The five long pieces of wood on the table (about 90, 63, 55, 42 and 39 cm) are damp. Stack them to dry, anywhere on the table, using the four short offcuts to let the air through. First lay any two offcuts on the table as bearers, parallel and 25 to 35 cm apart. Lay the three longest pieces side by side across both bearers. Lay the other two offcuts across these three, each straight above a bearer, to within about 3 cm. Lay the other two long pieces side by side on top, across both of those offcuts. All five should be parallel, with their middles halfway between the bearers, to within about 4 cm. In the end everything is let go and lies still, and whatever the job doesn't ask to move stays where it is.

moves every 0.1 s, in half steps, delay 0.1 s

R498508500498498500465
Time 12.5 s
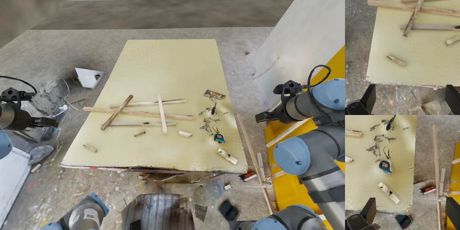C550 R596640357501589545600498502088 L366638355502589546600498499088

R496516502498496500465
R487554507490484501465
R479584512484474500481
R467628515474462498500
R463646518472456497500
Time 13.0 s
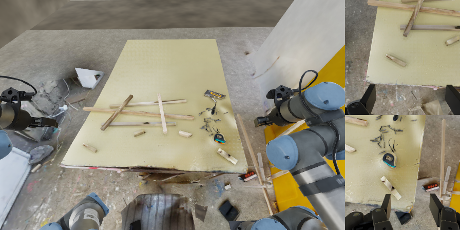C550 R593653359495593537599499516053 L366638355502589546600498499088

R460662518467452495500
R462660520469450493500
R460662518469452489500
R460662520471450487500
R462660518473452487500
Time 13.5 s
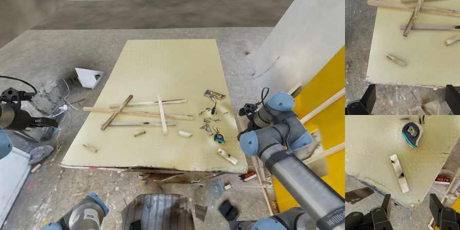C550 R583690363493599510585501552053 L366638355502589546600498499088

R465658517475454486500
R473640513481466488500
R479622510487474489500
R490576505493488495500
R496544500498494498500
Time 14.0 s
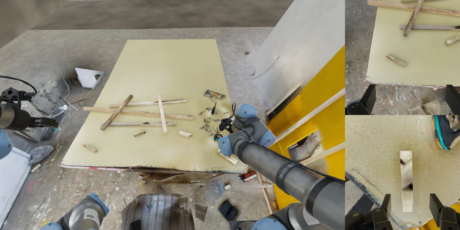C550 R578720366501600495569503572053 L366638355502589546600498499088

R500512500
R500506500
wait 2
R500506496
R499512490
R501540490
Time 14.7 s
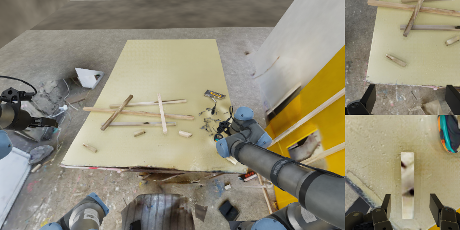C550 R578723365501600495569503572053 L366638355502589546600498499088

R500562496
R500578498
R500576498
R500554498
R500534498
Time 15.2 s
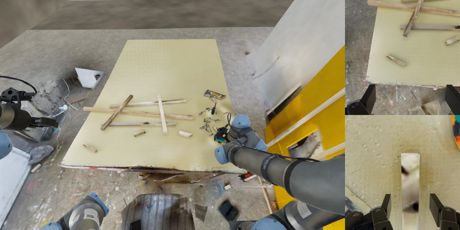C550 R578737365500600495569503572053 L366638355502589546600498499088

R500512500
R500506498
hold
hold
hold
R500498500500500500460
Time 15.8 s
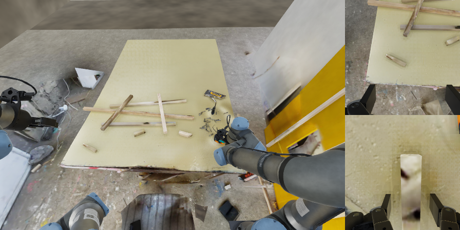C550 R578739365500600495569503572053 L366638355502589546600498499088

R500498500500500500460
R500498500500500500460
R500498500500500500465
R500498500500500500477
R498498502500500500478
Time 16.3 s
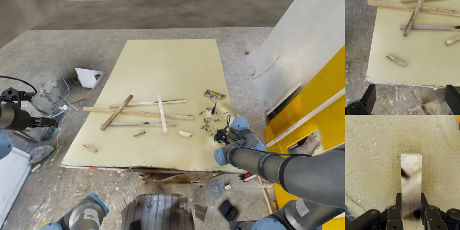C550 R578739364501600494569504572023 L366638355502589546600498499088

R498500502500500500478
R498490502
R500480500
R498442500
R498412502
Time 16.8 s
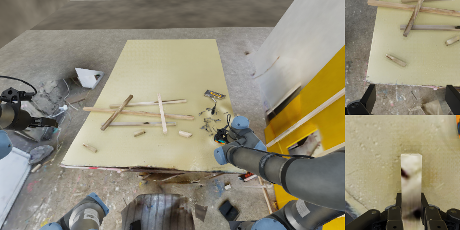C550 R578735364501600494569504572023 L366638355502589546600498499088

R480398506502504500490
R463406508502510500490
R419442516502522500490
R389470521502530498490
R358498526500538498490
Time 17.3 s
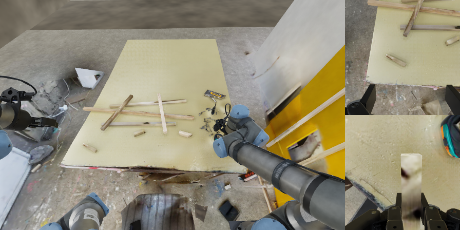C550 R566718367501600495577503563023 L366638355502589546600498499088

R350502526500542496490
R344506529500544498490
R344506527500544498490
R344514527500544498490
R342522527500544496490
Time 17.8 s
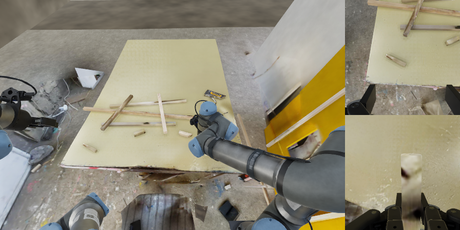C550 R531718373501600495594501534023 L366638355502589546600498499088

R342536527500542496490
R342544529500542498490
R352552526500540498490
R358554524498540498490
R393548518498530498490
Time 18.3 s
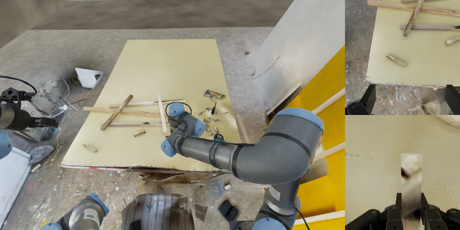C550 R496728379501600494600499501023 L366638355502589546600498499088

R421540514500522498490
R465526507500510500490
R482514504
R498506500
R500504500
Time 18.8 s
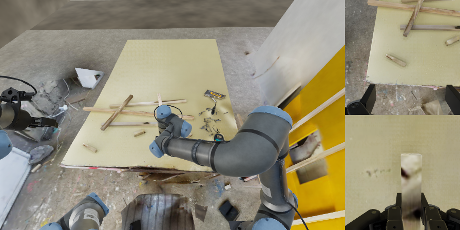C550 R486733381501600493600499492023 L366638355502589546600498499088

R500504500
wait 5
R502502500
R502506498
R502516498
R500526498
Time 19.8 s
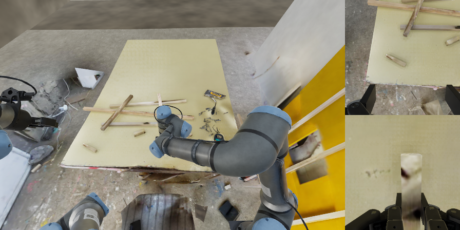C550 R486735380501600493600499492023 L366638355502589546600498499088

R500530500
R500532500
R500522498
R502514498
R502504498
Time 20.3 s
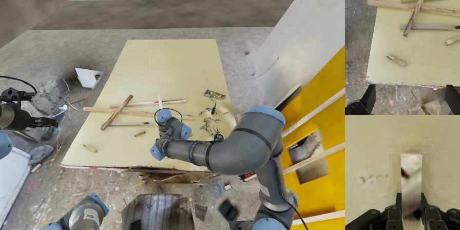C550 R486740380501600493600499492023 L366638355502589546600498499088

hold
hold
hold
R500502500498500498522 L498506502498498500462
R500504500498500498522 L499514506498494500462
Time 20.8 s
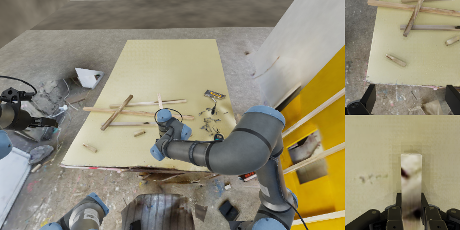C550 R486740380501600493600499492023 L366638355502589546600499499087

R500492500498500500522 L494548519492482501462
R500480500500500500515 L491578531486472499477
R500438502 L486618547478458498492
R498404504 L485634554474450496500
R494388527506498501500 L484650560471444495500
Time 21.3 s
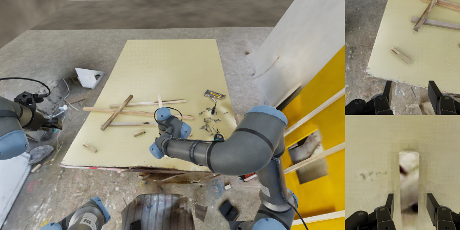C550 R487732380502600492600497492045 L364657363492594534597499524049

R492398547510496501500 L484650560471444495500
R487438596518492500500 L484652560473444491500
R482470626522490500500 L486650560475444488500
R479500657526488500500 L484650560476444484500
R479504661526488500500 L484646562476444484500
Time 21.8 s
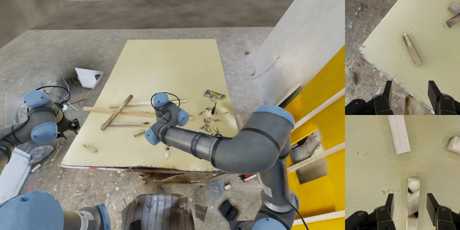C550 R483720402502600506600498498045 L360691377490599509577502564049

R479506665528486501500 L485646558478448484500
R479508665528486501500 L487646557480450484500
R477508665528486503500 L490628543487462485500
R477508665528486501500 L493608533491472489500
R479506659526488504500 L497564514497486494500
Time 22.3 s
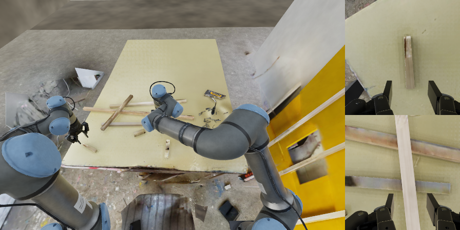C550 R478722439498596527600499508045 L357722388502600494551504586049

R480506653526488504500 L499538508498494498500
R485504618518490504500 L498510500
R490504587514492501500 L500508500
R496502543506496499500
R498500520
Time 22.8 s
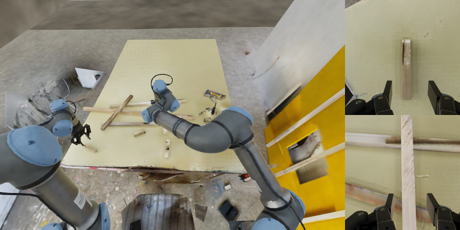C550 R474723464494591540599499515045 L357726388503600493549505587049

hold
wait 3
L499504492502498502500
L497510486
L499536486
L497558494
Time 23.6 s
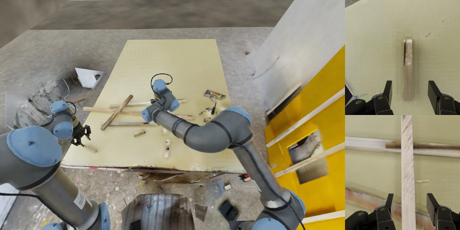C550 R474723464494591541599499516045 L357728387502600494548504588049

L500576496
L500576496
L502556496
L502534498
L502512498
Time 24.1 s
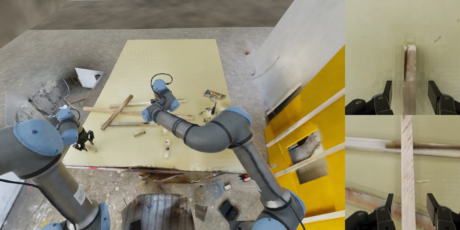C550 R474723464494591541599499516045 L357742387502600494548504588049

L500506498
hold
L502502496
hold
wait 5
L500500500500500500460
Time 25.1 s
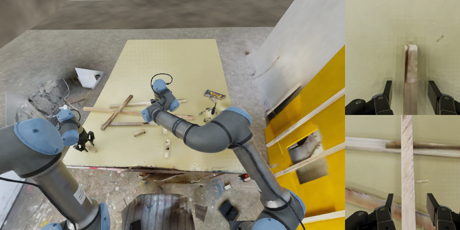C550 R474723464494591541599499516045 L357743387502600494548504588049

L500502500500500500460
L500502500500500500460
L500502500500500500467
L500502498498500500482
L500502498498500500484
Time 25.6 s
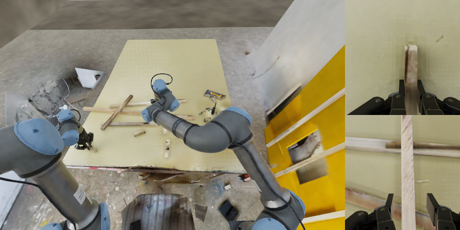C550 R474723464494591541599499516045 L357743387502600494548504588016

L500502498498500500484
L500502500500500500484
L500490500
L500478500
L502438500
L500406504
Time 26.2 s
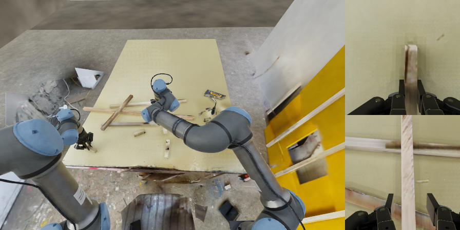C550 R474723464494591541599499516045 L357739386502600493548505588016

L522400504502514500490
L545418504502528500490
L593452503504558498490
L623476504504576498490
L655498501504594496490
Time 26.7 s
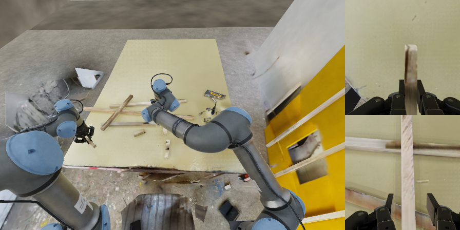C550 R474723464494591541599499516045 L371724387501600494572503569016

L661504501502598496490
L659522499501598494490
L653540500499594494490
L617552501500572496490
L588556500500552498490
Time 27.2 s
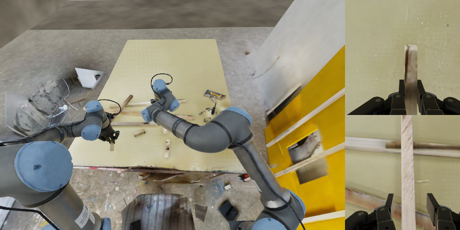C550 R474723464494591541599499516045 L406730387501600494600499503016

L540538502502524498490
L520526500500512498490
L502508500
L502506500
hold
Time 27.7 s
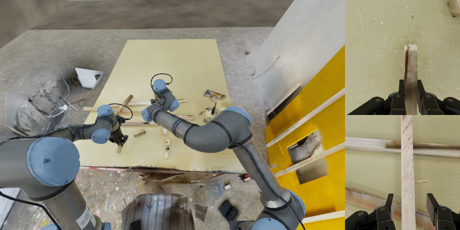C550 R474723464494591541599499516045 L411735387501600494600498492016

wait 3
L500502500
L502504500
L502514498
L502524498
L500530498
L500530500
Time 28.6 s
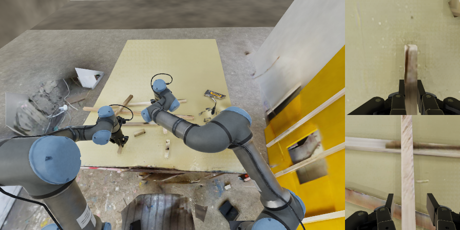C550 R474723464494591541599499516045 L411739387501600494600498492016

L500522498
L500514498
L500506498
hold
hold
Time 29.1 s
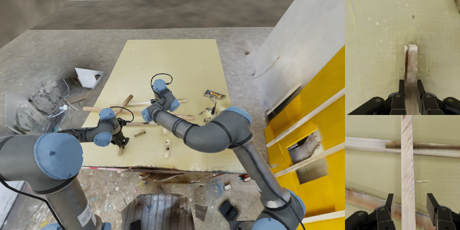C550 R474723464494591541599499516045 L411742387501600494600498492016

hold
hold
R500506498502500502487 L500502500500498500522
R501512494502500502487 L500502500500498500522
R501538494502500502487 L500496500500500500522
R500552496 L500488500500500500514
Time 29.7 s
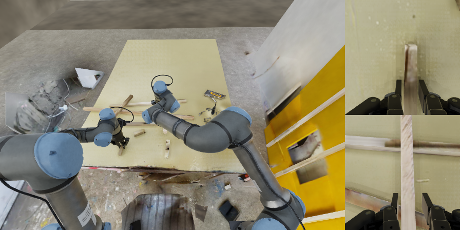C550 R475726464494591541599500516032 L411742387501600494600498492036

R498568498 L500458500
R498574498 L498432502
R498554498 L498414504
R498534498 L498416502
R500512498 L500438504
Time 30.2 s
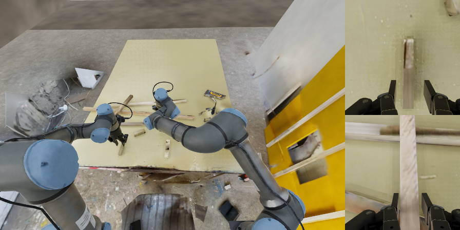C550 R475738464493591542599500515032 L411729386501600494600498493038

R498506498 L500460502
L500484504
L500490502
L500496504
hold
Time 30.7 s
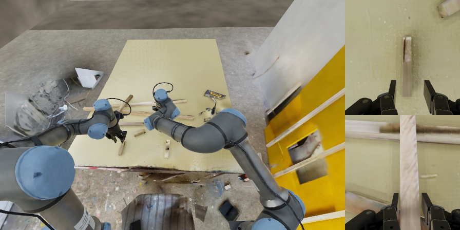C550 R475739463493591542599500516032 L411724387501600494600498493038

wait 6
R500498498500500500469
R500498498500500500469
R500498498500500500469
R500496500500500500476
R500496500500500500476
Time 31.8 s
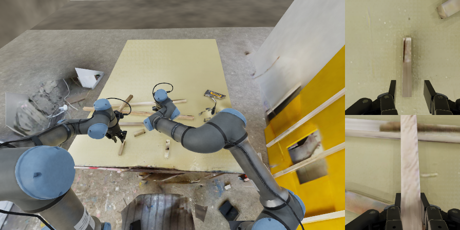C550 R475739463494591541599500516025 L411724387501600494600498493038

R500496500500500500476
R500496500
R500496500
R500496500
R498496502
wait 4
R500490500 L497490506
R500482500 L495478513500502500500
R500448500 L486478544500506500500
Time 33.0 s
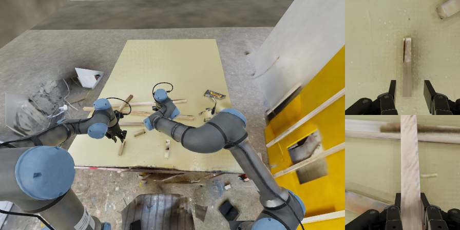C550 R475738463494591541599500516025 L411723388501600494600498492038

R500420500 L479488572500510500500
R502412504500490502490 L466502612500512500500
R505430506500480502490 L462508630500514500500
R513462511500454502490 L457512645500516500500
R520480516502438504490 L457514645498518498500
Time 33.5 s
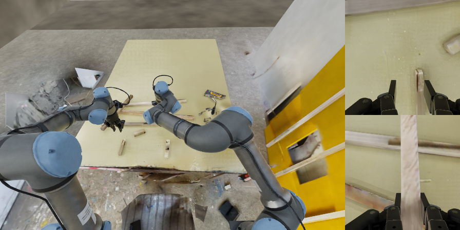C550 R475723464488591540596501527025 L404721412501600495598498482038

R526496520502418504490 L458514647498518498500
R528498519501412506490 L458514647500516498500
R530512521500406504490 L458514647500516500500
R530524519498408504490 L456514645500516500500
R528546519498412504490 L459514639498516500500
